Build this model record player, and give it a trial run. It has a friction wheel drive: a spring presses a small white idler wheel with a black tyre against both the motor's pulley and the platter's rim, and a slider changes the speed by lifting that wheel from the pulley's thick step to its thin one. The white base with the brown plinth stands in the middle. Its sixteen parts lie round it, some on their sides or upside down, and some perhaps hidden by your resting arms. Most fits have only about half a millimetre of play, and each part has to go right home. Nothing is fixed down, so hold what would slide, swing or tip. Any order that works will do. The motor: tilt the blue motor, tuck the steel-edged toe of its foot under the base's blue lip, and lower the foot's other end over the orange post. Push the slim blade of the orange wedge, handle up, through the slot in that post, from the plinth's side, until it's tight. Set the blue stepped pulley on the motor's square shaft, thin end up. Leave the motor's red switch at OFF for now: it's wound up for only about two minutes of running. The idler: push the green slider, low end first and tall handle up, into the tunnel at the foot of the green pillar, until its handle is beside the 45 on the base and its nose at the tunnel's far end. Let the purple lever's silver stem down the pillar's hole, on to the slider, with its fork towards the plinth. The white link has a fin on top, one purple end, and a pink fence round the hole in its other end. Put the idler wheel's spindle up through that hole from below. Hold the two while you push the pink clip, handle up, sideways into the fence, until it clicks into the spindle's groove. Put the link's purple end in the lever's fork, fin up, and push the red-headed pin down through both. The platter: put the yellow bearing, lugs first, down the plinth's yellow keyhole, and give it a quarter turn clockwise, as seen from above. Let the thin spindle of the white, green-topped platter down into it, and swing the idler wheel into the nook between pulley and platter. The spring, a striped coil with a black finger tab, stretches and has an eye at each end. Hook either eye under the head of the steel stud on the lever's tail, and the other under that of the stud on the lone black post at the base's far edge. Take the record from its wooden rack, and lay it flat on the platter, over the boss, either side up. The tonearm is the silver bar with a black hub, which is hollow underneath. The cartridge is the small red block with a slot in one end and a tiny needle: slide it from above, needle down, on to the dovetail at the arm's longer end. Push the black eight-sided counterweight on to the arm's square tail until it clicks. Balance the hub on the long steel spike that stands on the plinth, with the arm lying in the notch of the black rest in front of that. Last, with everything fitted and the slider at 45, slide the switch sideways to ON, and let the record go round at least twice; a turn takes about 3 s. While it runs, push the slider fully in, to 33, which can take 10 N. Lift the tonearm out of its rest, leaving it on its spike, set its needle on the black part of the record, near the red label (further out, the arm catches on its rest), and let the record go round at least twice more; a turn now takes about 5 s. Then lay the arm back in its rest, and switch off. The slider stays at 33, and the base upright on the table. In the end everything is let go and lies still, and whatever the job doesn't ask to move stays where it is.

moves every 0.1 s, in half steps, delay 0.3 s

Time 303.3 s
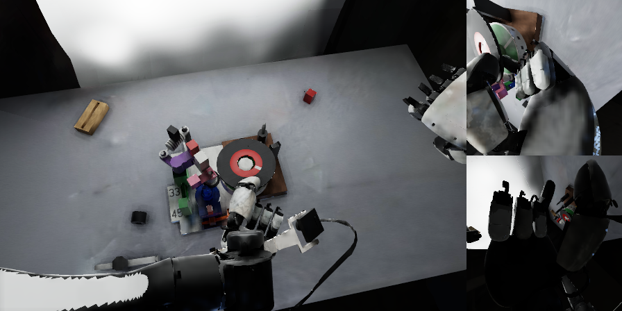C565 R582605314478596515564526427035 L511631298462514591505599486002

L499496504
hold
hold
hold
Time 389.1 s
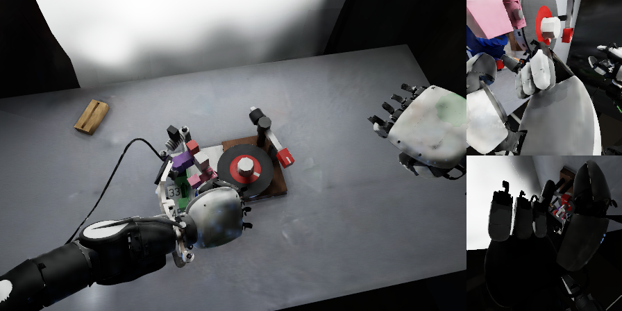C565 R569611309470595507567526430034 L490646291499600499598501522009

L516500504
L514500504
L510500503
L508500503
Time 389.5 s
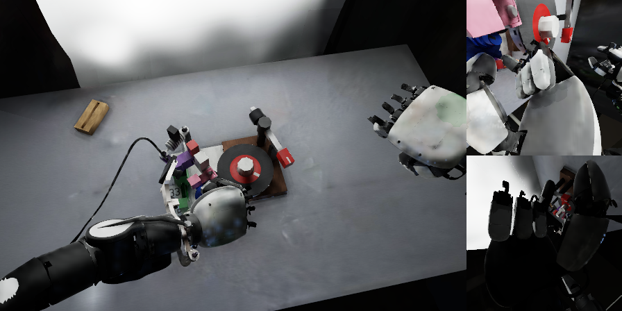C565 R569611309470595507567526430034 L492646291499600499598501522009

L508500503
L508500503
L506500503
L504500503
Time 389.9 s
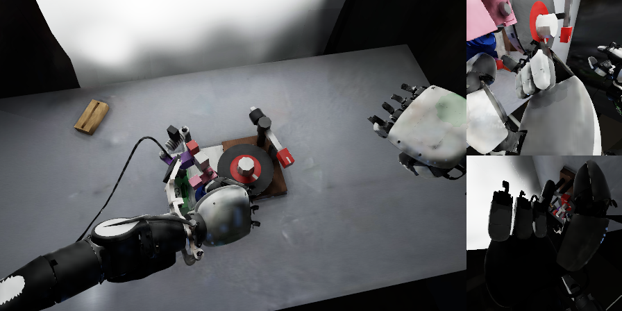C565 R569611309470595507567526430034 L494646292499600499598501522009

L504500503
L504500503
L504500503
L504500503
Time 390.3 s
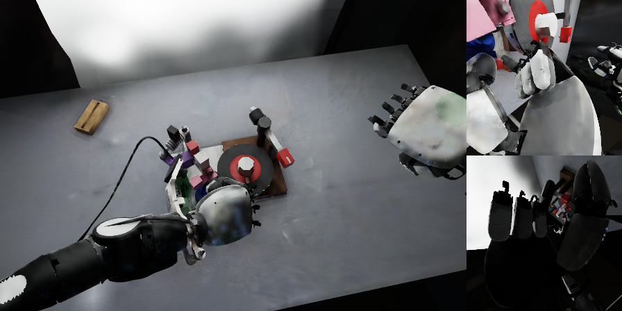C565 R569611309470595507567526430034 L494646292499600499598501522009

L504500503
L504500503
L504502503
L504500503
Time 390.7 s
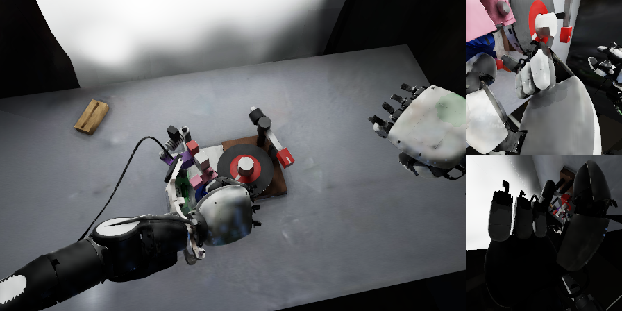C565 R569611309470595507567526430034 L494646292499600499598501522009

L504500503
L504502503
L504500503
L504500503
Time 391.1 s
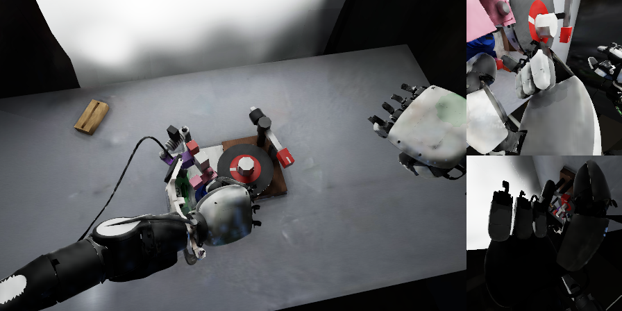C565 R569611309470595507567526430035 L494646292499600499598501522009

L504502503
L504500503
L504500503
L504502503
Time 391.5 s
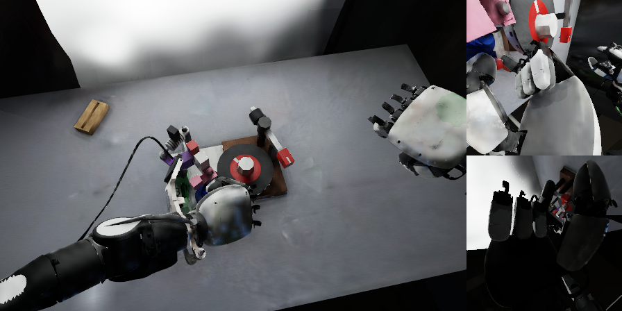C565 R569611309470595507567526430035 L494646292499600499598501522009

L504502501
L504500503
L504500503
L504502501
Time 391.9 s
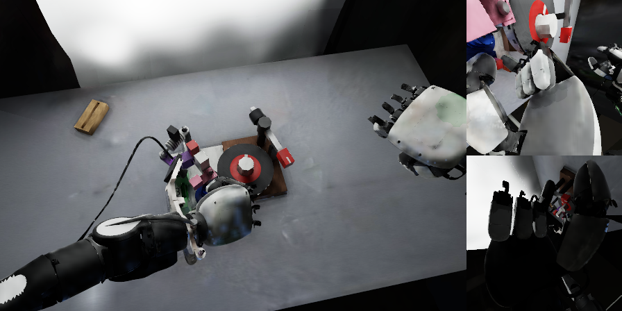C565 R569611309470595507567526430035 L494646292500600499598501522009

L504502503
L504500503
L504500503
L504502503
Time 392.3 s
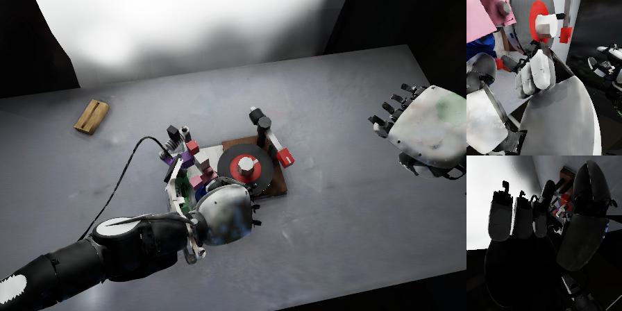C565 R569611309470595507567526430035 L494646292500600499597501522009

L504502503
L504500503
L504500501
L504502503
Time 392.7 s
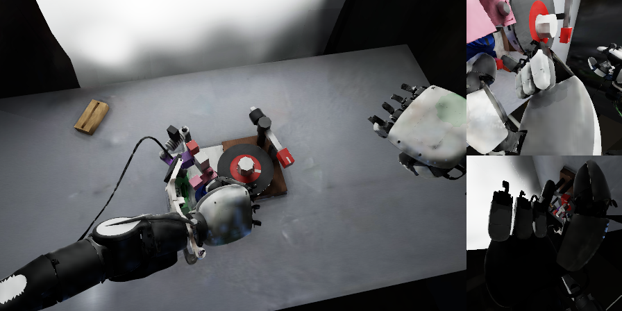C565 R569611309470595507567526430035 L494646292500600499597501522009

L504502503
L504500503
L504500503
L504502501
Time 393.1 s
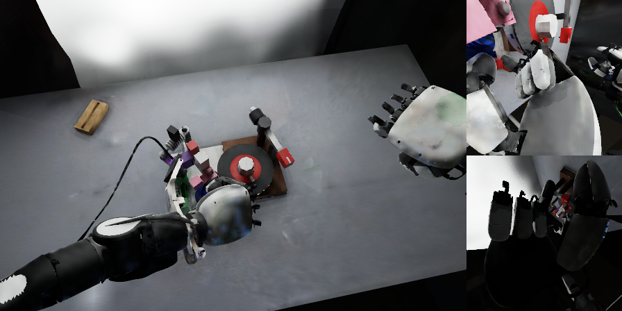C565 R569611309470595507567526430035 L494646292500600499597501522009

L504500501
L504500503
L504500503
L504502503
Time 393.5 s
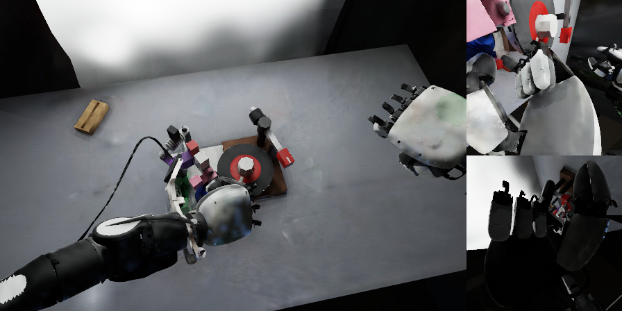C565 R569611309470595507567526430035 L494646292500600499597501522009

L504500501
L504500501
L504500503
L504500503
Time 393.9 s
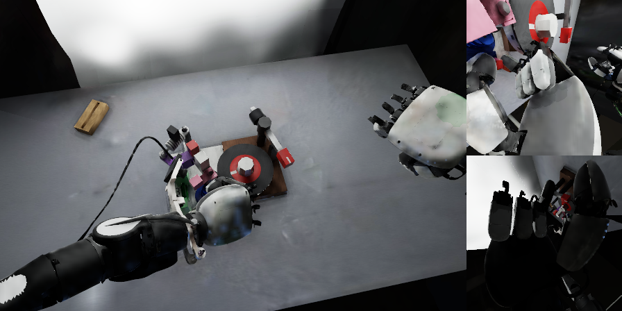C565 R569611309470595507567526430035 L494646292500600499597501522009

L504500501
L504500501
L504500503
L504500503
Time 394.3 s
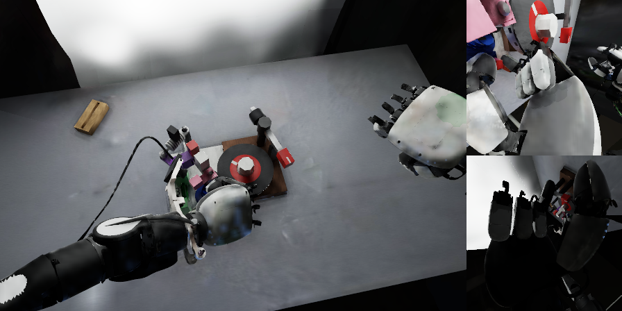C565 R569611309470595507567526430035 L494646292500600499597501522009

L504500501
L504500501
L504500503
L504502503
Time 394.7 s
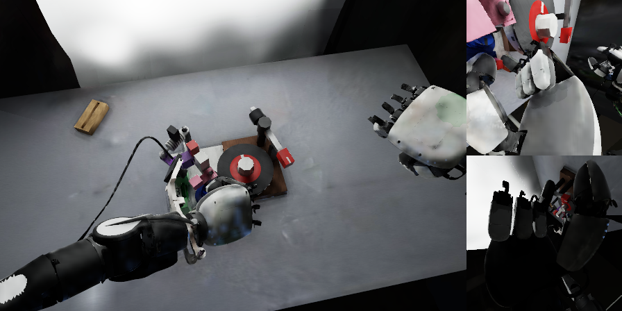C565 R569611309470595507567526430035 L494646292500600499597501522009

L504500501
L504500501
L504500501
L504500501
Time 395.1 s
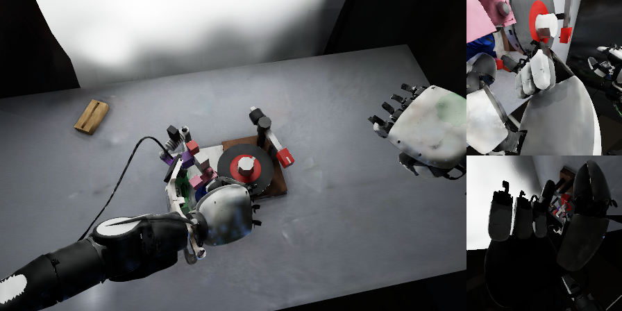C565 R569611309470595507567526430035 L494646292500600499597501522009

hold
L502500502
L502500500502502500508
L500498500502500500508
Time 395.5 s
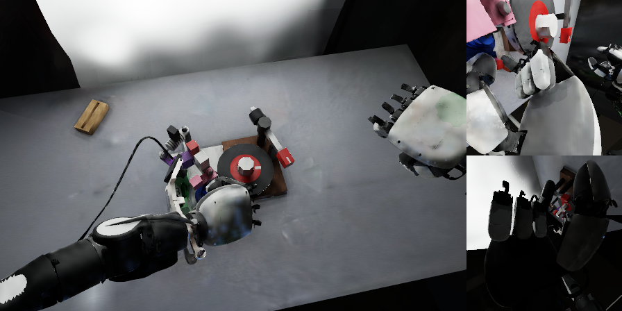C565 R569611309470595507567526430035 L494646292500600499597501522009

L500484500500500500505
L500470500
L499444504
L501422504503498496500
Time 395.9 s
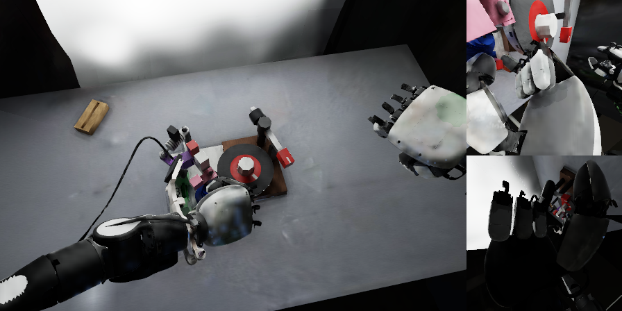C565 R569611309470595507567526430035 L494646292499600500598501522009

L499436506505496495500
L494436511504484488509
L492432513498474486509
L492442511500480490508
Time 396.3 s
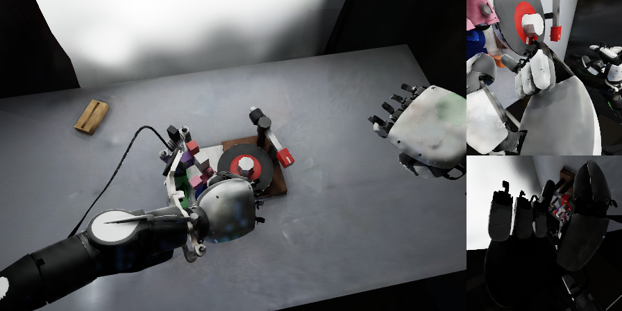C565 R569611309470595507567526430035 L495637292500600499598501522010

L493444521500478488510
L492448525495470483509
L488450537493464483510
L488456541493464483509
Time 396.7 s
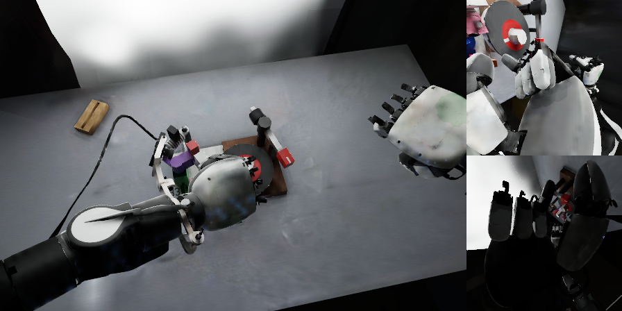C565 R569611309470595507567526430035 L495627294507600498594494534013

R473500492498496502496 L490468537492470487510
R444502483495494503500 L491478533492476489509
R422500478497492506500 L494484529492478489507
R436498482497492506500 L497486522495486493505
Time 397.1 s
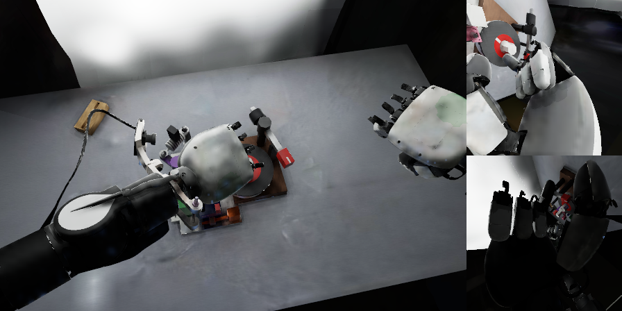C565 R569612309470595506567526430035 L493619300520598494582487556021

R436500480496490501494 L495488521495484493507
R434500482498488498494 L494490523491480491507
R424498480498488498500 L492490529491478491506
R415502475499484496492 L493490531489478490508
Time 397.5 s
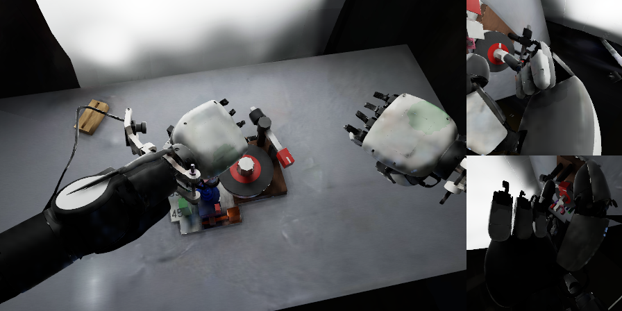C565 R559612306468595503569526432035 L491616304526596492573485566024

R413502473499480494493 L493492531487478490507
R413502473497480493495 L493492531489478490506
R415502475500478488492 L493494531489478492507
R413502475500476486493 L493496531487478492507
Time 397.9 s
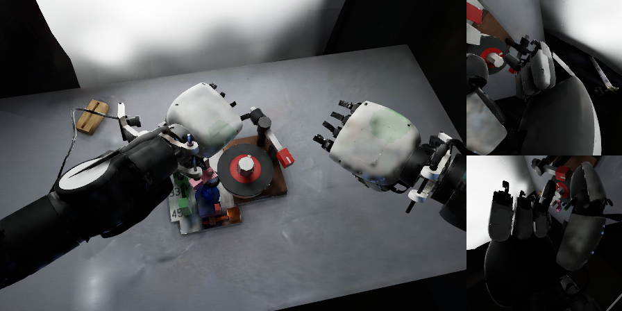C565 R547612302473596500576522438027 L490615309535593488560487579028

R417504475502478486495 L494496529487478492506
R416504477505476483494 L493498531485476490507
R418506479510474477494 L493502533483472489507
R432504482505478483500 L494500529489480492506
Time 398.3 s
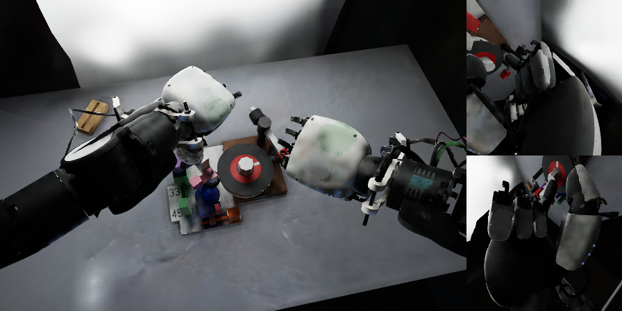C565 R532614298481598496585514449018 L489615314543589486547491588031

R431506477505478483500 L494502529487478492507
R425510474505478479500 L495506530483474489507
R446506486507482481500 L494504525489480494506
R434508480507480481495 L494506525487478494506
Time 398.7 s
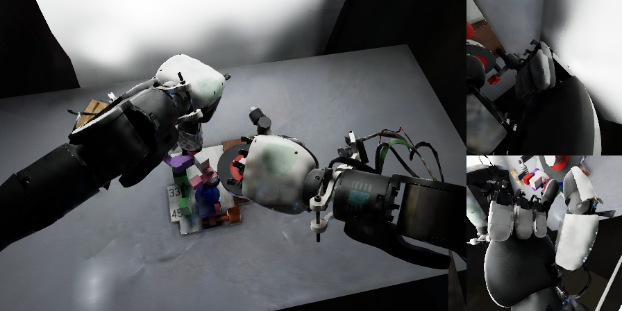C565 R521615295494600498592505461013 L488616319549586485534497594034

R428512479510478475495 L496510528481472491506
R422520478511476469492 L493516533477468490505
R414520469511474469500 L493520535477468490505
R416526469511476467500 L493524533477466490500
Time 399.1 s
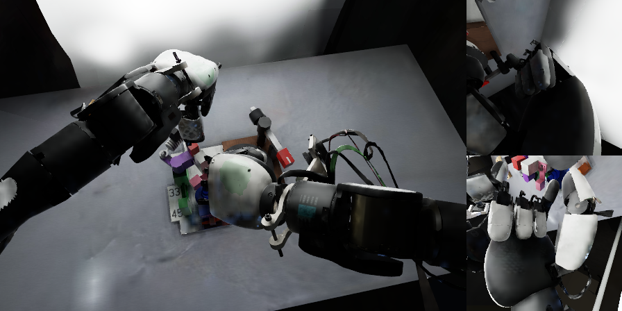C565 R510617291510599503596491473008 L487618323558580484517507598037

R419532472513480466500 L492528529479466493500
R423540472514484464500 L494532525479466495500
R428546469512486461500 L497534522477466494500
R438554470510492461500 L497540518477466494500
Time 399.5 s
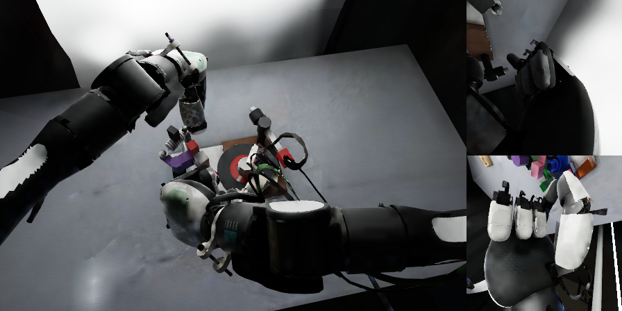C565 R497621288529595513595473484000 L485622329566573485497523597039

R443558473510496461500 L498544516478466497500
R457560477512502461500 L496550512478464499500
R467558479510506463500 L498552510478466499500
R478538483506504477500 L499536506486478500500
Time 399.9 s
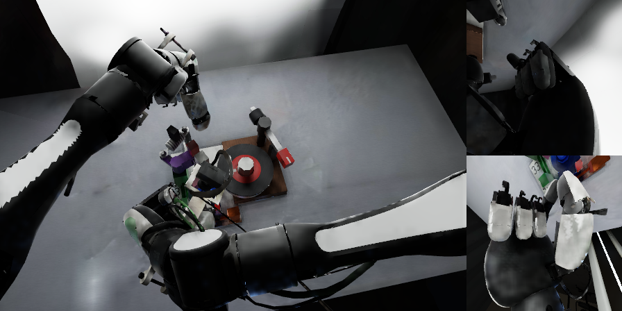C565 R488628286548585522588454486000 L485627332572569490479536591039

R484532487505506483500 L494528501494486501500
R491530495507506483500 L488524496496492499500
R494528501507508483500 L483522495496492499500
R497520495502506488500 L484516496498494500500
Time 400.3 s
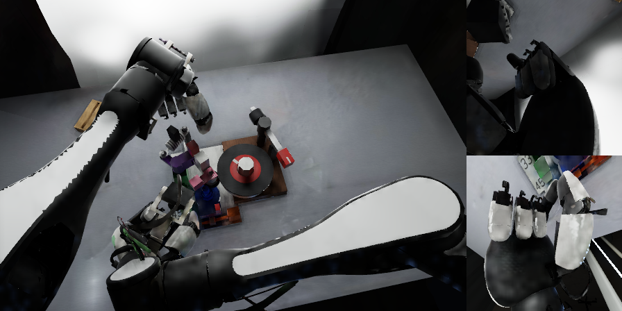C565 R482639283567570525574436480000 L484636334575567496461548579039

R496516497501502494500 L483510495
R496514499 L484508496
R498518500 L481508495
R500518502 L481508495
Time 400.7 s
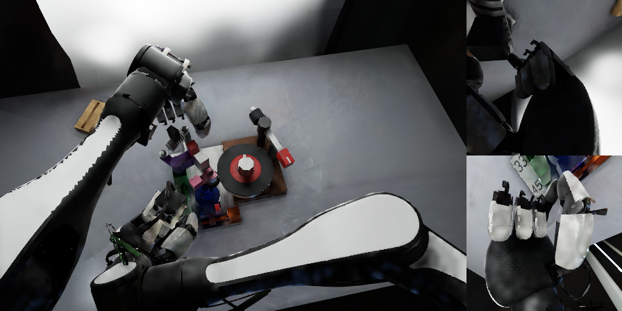C565 R481643284574563524567430475000 L483639333575566498458550576039

R500516502 L481508495
R498516502 L483508495
R498510502 L486506498
R500504500 L490504498
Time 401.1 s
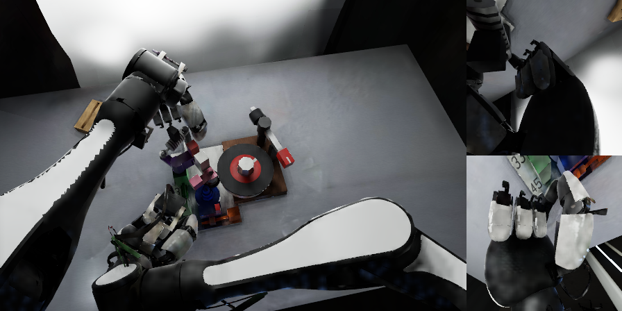C565 R481646284575562524566430475000 L481640332575566498458550576039

R500500500 L494500501
hold
hold
hold
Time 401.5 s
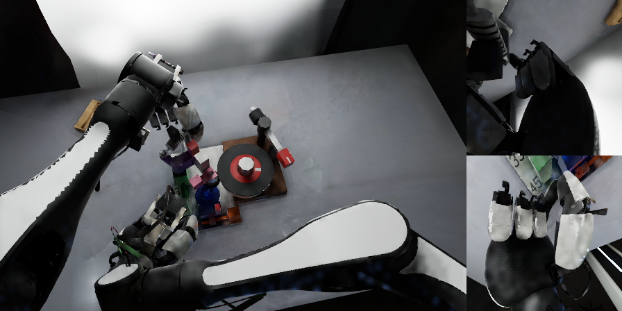C565 R481648284575562524566430475000 L479641332575566498458550576039

hold
hold
hold
hold
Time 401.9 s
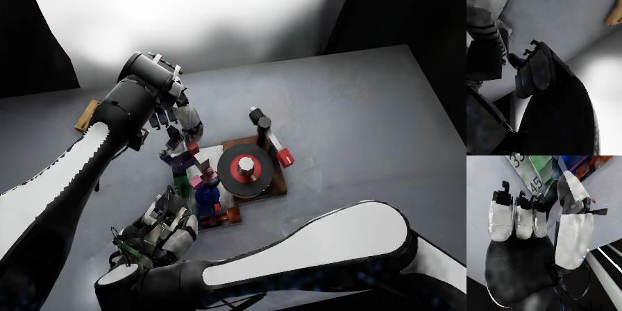C565 R481648284575562524566430475000 L479641332575566498458550576039

hold
hold
hold
hold
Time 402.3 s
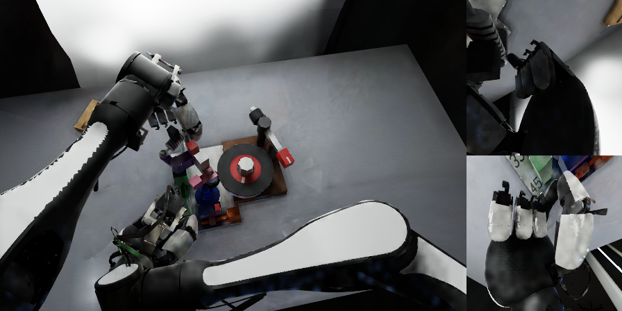C565 R481648284575562524566430475000 L478641332575566498458550576039

hold
hold
hold
hold
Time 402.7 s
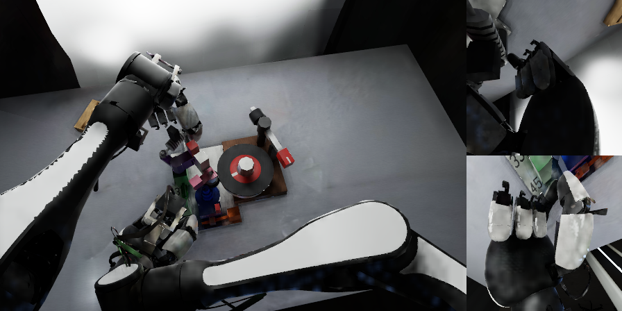C565 R481648284575562524566430475000 L478641332575566498458550576039

hold
hold
hold
hold
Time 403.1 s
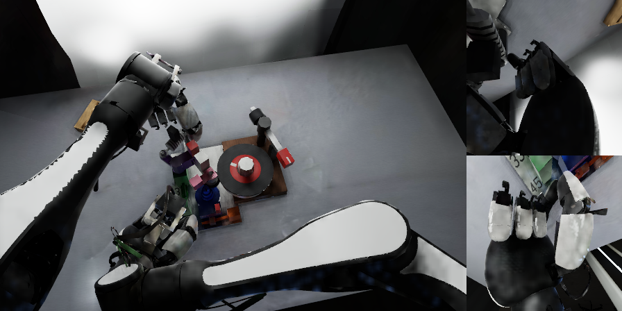C565 R481648284575562524566430475000 L478641332575566498458550576039

hold
hold
hold
hold
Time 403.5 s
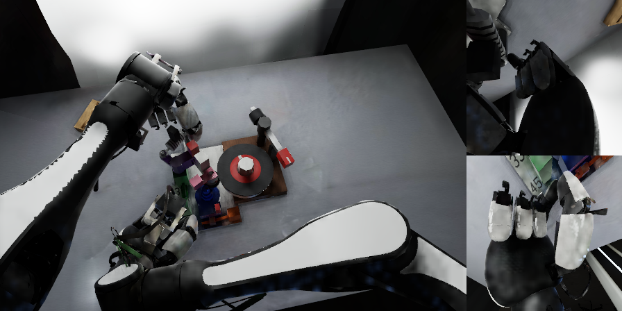C565 R481648284575562524566430475000 L478641332575566498458550576039

hold
hold
hold
hold
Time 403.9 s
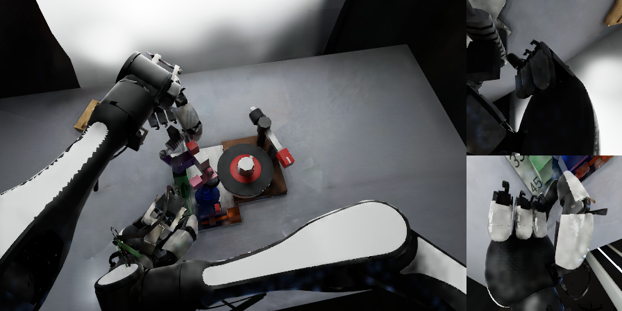C565 R481648284575562524566430475000 L478641332575566498458550576039

hold
hold
hold
hold
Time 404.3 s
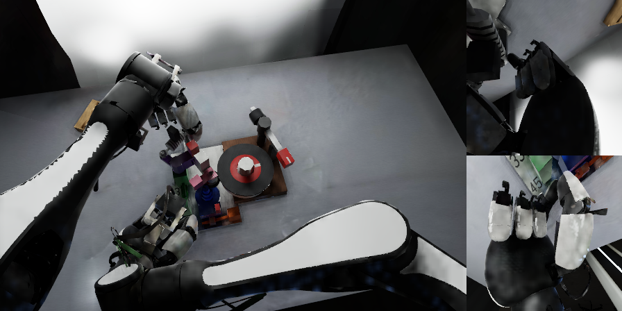C565 R481648284575562524566430475000 L478641332575566498458550576039

hold
hold
hold
hold
